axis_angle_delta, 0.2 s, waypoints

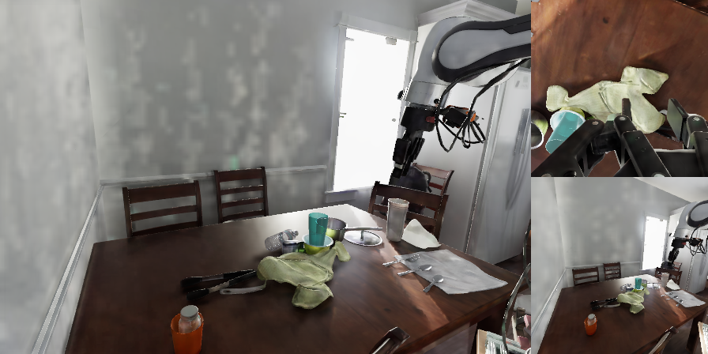R 180 319 447, 4 18 -98, -99 13 -2, 39. Camera -576 183 574, 78 59 -21, 61 -79 3

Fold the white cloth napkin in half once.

position: 4.1 -0.5 -0.2; rotation: -0.43 -0.33 -0.84 1.9; gripper: 4.0
